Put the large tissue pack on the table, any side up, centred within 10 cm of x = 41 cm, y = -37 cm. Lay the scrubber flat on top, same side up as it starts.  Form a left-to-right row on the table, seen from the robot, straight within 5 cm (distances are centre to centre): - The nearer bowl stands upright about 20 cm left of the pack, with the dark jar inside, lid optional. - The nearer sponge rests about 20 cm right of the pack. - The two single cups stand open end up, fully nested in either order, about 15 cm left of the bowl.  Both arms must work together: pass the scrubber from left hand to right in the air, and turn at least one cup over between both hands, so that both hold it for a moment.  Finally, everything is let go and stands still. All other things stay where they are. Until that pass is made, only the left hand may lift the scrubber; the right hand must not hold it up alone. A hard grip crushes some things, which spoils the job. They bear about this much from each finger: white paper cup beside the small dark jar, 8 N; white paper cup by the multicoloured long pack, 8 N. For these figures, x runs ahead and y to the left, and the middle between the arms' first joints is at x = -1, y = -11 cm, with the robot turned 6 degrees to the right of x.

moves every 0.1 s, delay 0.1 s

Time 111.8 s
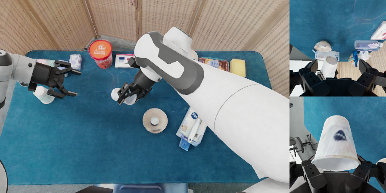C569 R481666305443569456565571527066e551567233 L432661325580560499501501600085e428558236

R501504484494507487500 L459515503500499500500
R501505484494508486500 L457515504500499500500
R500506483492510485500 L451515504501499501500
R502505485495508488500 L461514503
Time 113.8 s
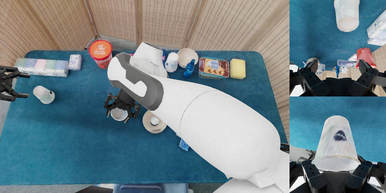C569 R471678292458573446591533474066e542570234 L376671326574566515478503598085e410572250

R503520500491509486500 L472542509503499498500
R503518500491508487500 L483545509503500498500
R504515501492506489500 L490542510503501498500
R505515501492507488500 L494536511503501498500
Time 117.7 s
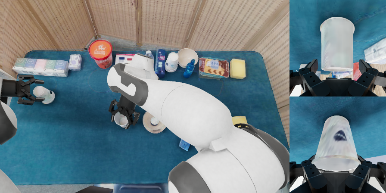C569 R471699290466570437587498451066e537583245 L378698332576562518477501597085e405587260

R497504503503499501500 L507508500500499502483
R497504503 L503505499500499502483
R498504503 L502504499500500502486
R498504503 L502503499
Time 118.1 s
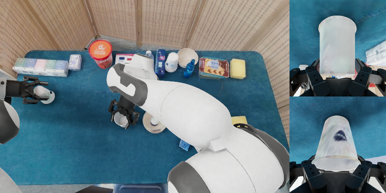C569 R471699291467570437587498452066e536583245 L380700333576562518477501597068e406587261

R498504503 L502503499
R498504503 L502503499
R498503502 L502503499
R499503502 L502503499
R499503501 L502502498
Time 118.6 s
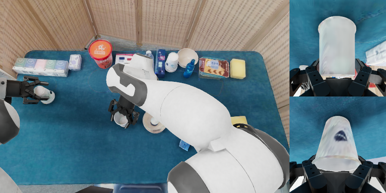C569 R471699291467571438588499452066e536583245 L380700333576563518477500597068e406587261

R500503500 L501500498
R500503500501500501519 L500499498499499501479
R500503500501500501519 L498498498500499501479
R500502500500500501517 L498497498500499501481
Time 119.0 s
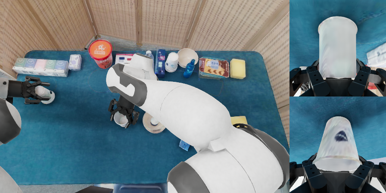C569 R471699292466571438588500452075e536583245 L381701333575564517477500597058e407587261

R500501498 L499497499
L499497499
L500497498
R500498499 L500497498
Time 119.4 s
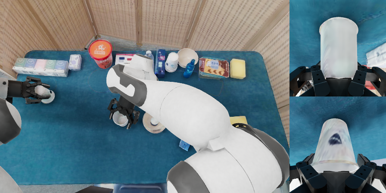C569 R471700292466571438588500452085e536584245 L381701333575564518477500597047e407587261

R500498499 L500497498
R500498499 L500497498
R500498499 L500497498
R500498499 L500497498
R501495501 L500488498
R503492504 L500478499501501500500
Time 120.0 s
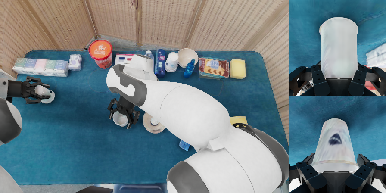C569 R471700292466571438588500452085e536584245 L381701333575564518477500597047e407586261

R505487508 L506465498504505499500
R508483512 L514455497506509499500
R510480514 L520449494507512498500
R511480514 L531454490507514498500
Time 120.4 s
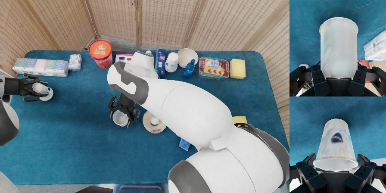C569 R471698294465571438588501452085e537584245 L382694334575563519479495598047e408583259

R511480514 L539461487507515498500
R511481513 L545469485507515499500
R509485509 L538479485505512499500
R509484509 L539484486505512499500
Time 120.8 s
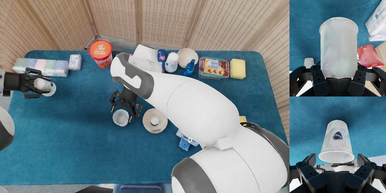C569 R473693299465570439588502452085e539584246 L392683333578561516490487599047e413576255

R510483510 L540487486506513499500
R511481512 L544488487507514500500
R510484510 L535490489505512501500
R514480512500500498500 L537490489505512501500
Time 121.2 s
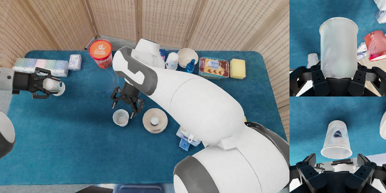C569 R475689302465570438588503452085e540584246 L404680331580558512500480598047e417571252

R517476514501500499500 L538489489506512501500
R520470516501499499500 L542488489507513501500
R518474513 L533490490506511502500
R521469513503497502500 L535489489506511502500
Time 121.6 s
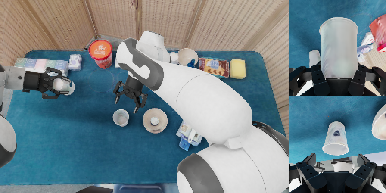C569 R479683306465571439588503453085e541584246 L416679330582557508510473596047e420568249

R523467513505495504500 L537488489507512502500
R527462513506493506500 L541487488508514501500
R523467510505494505500 L533489490506512502500
R522469509506493506500 L535489490506512502500
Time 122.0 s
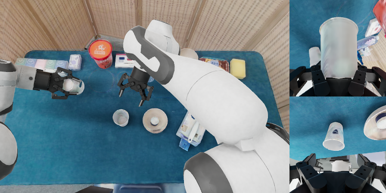C569 R485675312463572441590510457085e544582246 L428676328583556504519466592047e424565246

R520471508507492507500 L536489491507512502500
R520472508509490509500 L541488490508513502500
R515477504507492507500 L532490491506511502500
R514477504507492507500 L534489491507511502500
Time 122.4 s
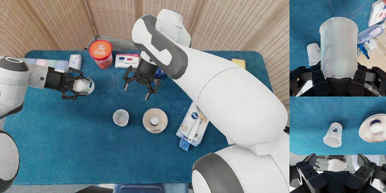C569 R491667316462573444591520464085e547580245 L440675327583556500528459587047e427562243

R514477503507492507500 L535488492508512501500
R514476504508491509500 L540487492509513501500
R512480502507492507500 L532489494507511501500
R512480502507492507500 L535489494507511501500
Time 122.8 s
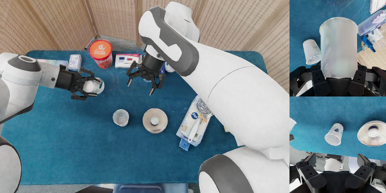C569 R495662319459574446591531473085e550578244 L451673325583556495537453580047e430561241

R512480502507492508500 L536488494508511501500
R512479502508491509500 L541487494509512501500
R510482500506492507500 L533488496507510501500
R510481500507492508500 L535487496508510500500
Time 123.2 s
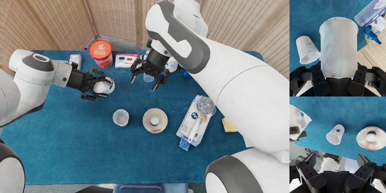C569 R497659321457575449590539482085e552577243 L461672323582556491544448574047e432559239

R509481501508491509500 L537487496508510500500
R509480502509491510500 L541487496509511499500
R507483500506493508500 L533488498507508500500
R508480501508492510500 L530488499507507499500
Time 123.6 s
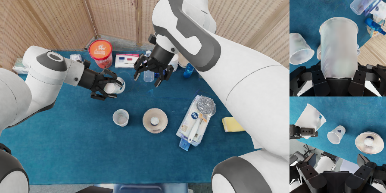C569 R501655323455575451588548494085e554575242 L472670321581557486551444565047e435558237

R509478503510489513500 L526488500507507499500
R510475504512487516500 L517490501524518496500
R511472505513486518500 L510491502541529492500
R508472504514486519500 L504492503552536490500
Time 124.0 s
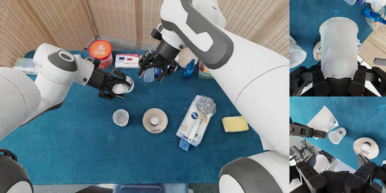C569 R505651325452575454581558511085e557574241 L481669320580558483558434548047e437558236

R503477501509491515500 L501492503541528492500
R500478499509491515500 L500492503544530491500
R491487494510490516500 L500491504549534489500
R485494490512487518500 L500490504555539488500
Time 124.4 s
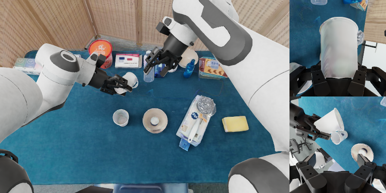C569 R508646327448573457569566528085e560573240 L482669320579559484558419492047e437558236

R485497489509491514500 L499490504543530491500
R484502487509492514500 L499490504543530491500
R485503487509492514500 L499491504543530491500
R487502487508493513500 L499491503539527492500
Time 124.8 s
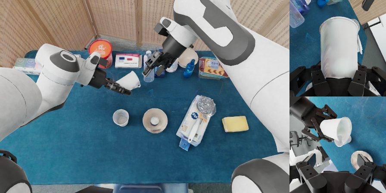C569 R505647327443570457555571544085e561573240 L482669320580558484538432438047e437558236

R489501487508494512500 L499491503536525493500
R490500488507495511500 L499491503534523493500
R490499488507495511500 L499491503534524493500
R490499488507496510500 L498491503531522494500
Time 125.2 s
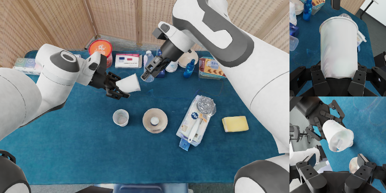C569 R502649325440568457543572554085e561573240 L483669320580558485513459410047e436558236

R490499489507496510500 L498491503533523493500
R490499489506497509500 L498491503535524493500
R492497490504499507500 L498491503525518495500
R494496491502501505500 L498491503515510497500
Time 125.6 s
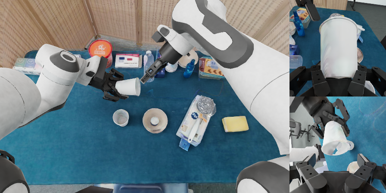C569 R501651324438566458534572561085e562572239 L483669320580557485488491401047e436558236

R496494492501502504500 L498491503507505499500
R496493493501502503500 L498491503504502500500
R496493493500502502500 L498491503
R496494493500502502500 L498492503
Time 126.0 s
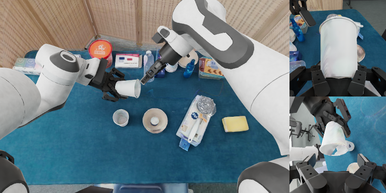C569 R500651324437565458531571563085e562572239 L483669320581557485483499402047e436558236

R496494493500502502500 L498492502
R496494493500503502500 L497492502
R496494493500503502500 L497492502
R496494493500503502500 L497492502
R496494493500503502500 L497492502
R496494493500502502500 L497492502
R498496493 L497493501
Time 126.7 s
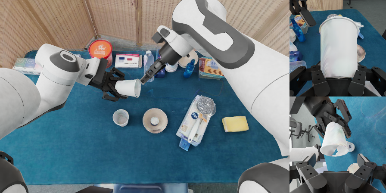C569 R500650324436565458531571562085e562572239 L483668320581558486483500402047e436557236

R499498494 L498495501
R499499496 L499498499
R498500497 L499500498
R498500498 L499501498
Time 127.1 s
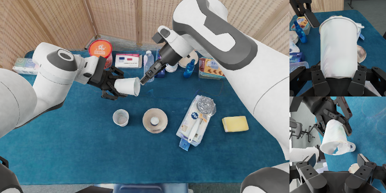C569 R500649323436565459532571563085e562570237 L482666321581557487483502401047e435557235

R498500498 L499502498
R498500498 L499502498
R498500498 L499502498
R498500498 L499502498
R499500498 L499502498
L499502498
hold
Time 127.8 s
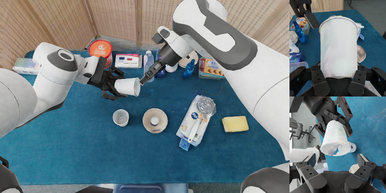C569 R499649322435564459531572562085e562570237 L482666321581557487483501402047e435557235

hold
hold
hold
hold
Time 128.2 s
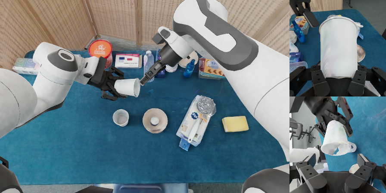C569 R499649322435564459531572562085e562570237 L482667320580558486482501402047e435557235

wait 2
R496504498
R493507496
R485515490500500499500
R478521486
R473525482499499498500
R471526480
